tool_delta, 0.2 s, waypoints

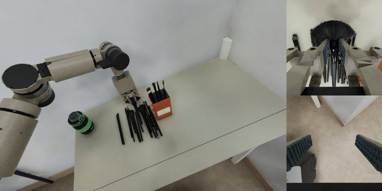R 459 841 -102, 14 95 29, 93 -2 -38, 76. L -184 544 432, 1 100 1, 94 -1 34, 18. Base. Head 25 53. Camera 607, -18 75 63, 97 23 0

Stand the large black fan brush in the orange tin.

R500500500 L496497500503502501482 B500500500 E499500
